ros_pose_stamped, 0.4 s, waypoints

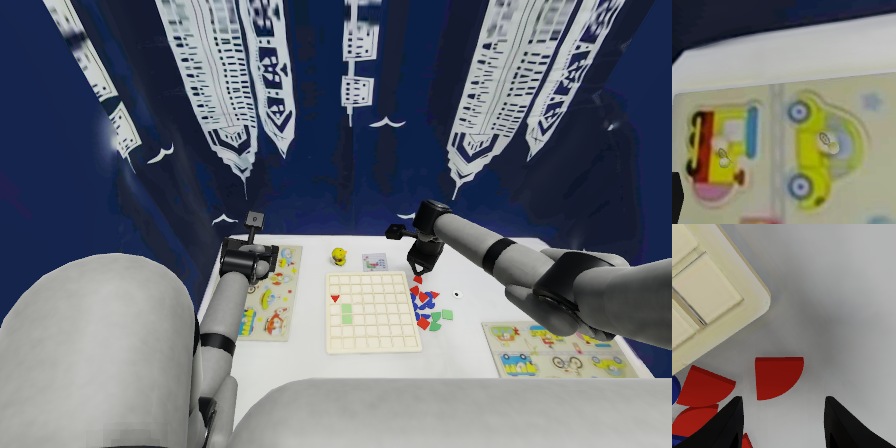R 548 -165 44, 0 0 -100, 83 -55 0, 34. L 581 286 69, 71 16 -69, -2 -97 -24, 89. Base. Camera 65 61 703, 70 0 -71, 0 -100 0
right_pose: {position: {x: 0.5477, y: -0.1653, z: 0.0444}, orientation: {x: -0.882, y: -0.472, z: -0.001, w: 0.001}}
right_gripper: {position: 0.0343}
left_pose: {position: {x: 0.5812, y: 0.2855, z: 0.0693}, orientation: {x: -0.917, y: 0.055, z: -0.381, w: 0.108}}
left_gripper: {position: 0.0894}
base: {forward: 0.0000, left: 0.0000, turn_left: 0.000}

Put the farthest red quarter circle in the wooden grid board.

right_pose: {position: {x: 0.5472, y: -0.1630, z: 0.0121}, orientation: {x: -0.880, y: -0.475, z: -0.002, w: 0.000}}
right_gripper: {position: 0.0348}
left_pose: {position: {x: 0.5812, y: 0.2854, z: 0.0692}, orientation: {x: -0.916, y: 0.055, z: -0.382, w: 0.109}}
left_gripper: {position: 0.0893}
base: {forward: -0.0002, left: -0.0003, turn_left: 0.000}
